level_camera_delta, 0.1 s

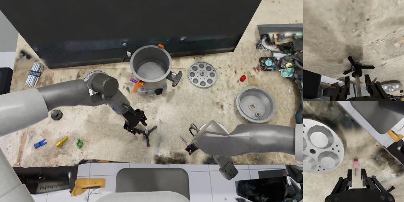R 148 802 122, -7 99 8, -72 1 -70, 19. L -42 798 184, 40 87 -29, 59 0 81, 32. Camera 849, 0 94 34, 100 0 0

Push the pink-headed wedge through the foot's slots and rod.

R500500500500500500499 L499496501500500500499
